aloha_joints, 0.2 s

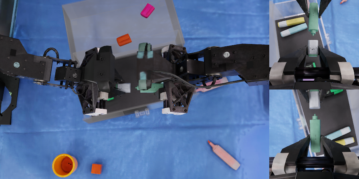R joints -1 5 24 0 37 1, -5 -34 139, 1 44 -90, 100 -1 0, 23. L joints -1 -8 45 7 8 -9, -5 58 136, 1 -70 -72, -100 -1 -1, 21. Camera -166 1 782, 23 3 -97, 1 -100 -3
[-0.023, -0.134, 0.782, 0.127, 0.132, -0.152, 0.31, -0.014, 0.083, 0.414, -0.001, 0.646, 0.014, 0.32]

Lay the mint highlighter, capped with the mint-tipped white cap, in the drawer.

[-0.025, -0.115, 0.758, 0.126, 0.138, -0.150, 0.00, -0.013, 0.102, 0.385, 0.000, 0.660, 0.013, 0.00]
